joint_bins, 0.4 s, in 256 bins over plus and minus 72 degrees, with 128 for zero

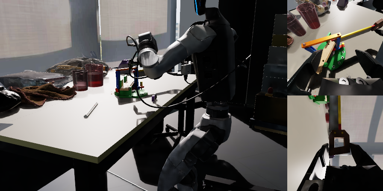R joints 11 -87 44 -32 -19 22 -53, 253 -210 101, 96 27 -2, 2 0 100, 52. L joints -48 47 -20 -31 -92 68 29, 300 24 127, 56 -59 -58, -72 -69 0, 81. Camera -254 1065 312, 44 -86 -26, -89 -46 0

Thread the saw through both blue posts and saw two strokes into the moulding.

111 148 137 118 112 151 152 37 128 128 128 128 128 128 128 252
